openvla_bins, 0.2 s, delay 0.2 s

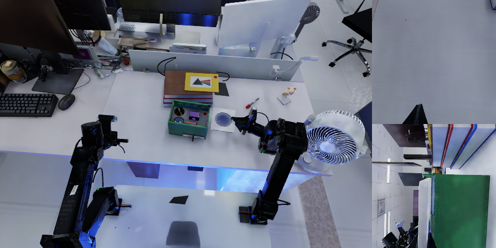R 229 -24 992, -88 -42 23, -3 53 85, 6. L -309 45 873, 2 -23 97, 100 7 -1, 0. Camera 932, 2 -52 -85

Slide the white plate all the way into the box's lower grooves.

125 128 129 128 128 128 0 128 128 128 128 128 128 0
